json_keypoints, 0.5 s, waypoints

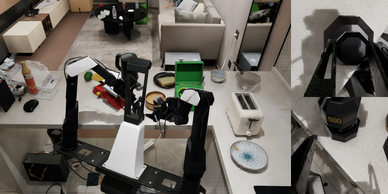R 269 -22 109, 33 84 -42, 93 -37 1, 68. L 291 78 117, 45 -31 -84, -55 -83 1, 30. Camera -623 -373 1003, 71 31 -63, 39 -92 -1
{"right": {"points": [229.1, -123.3, 159.8, 228.4, -6.3, 108.7, 310.0, -38.3, 109.5]}, "left": {"points": [236.9, 115.4, 217.2, 277.1, 57.4, 117.0, 304.8, 99.0, 116.5]}}

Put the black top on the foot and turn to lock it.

{"right": {"points": [230.1, -123.6, 160.3, 228.1, -6.2, 109.4, 311.0, -38.5, 109.5]}, "left": {"points": [236.0, 114.9, 210.9, 285.5, 69.8, 110.8, 296.4, 86.6, 110.7]}}
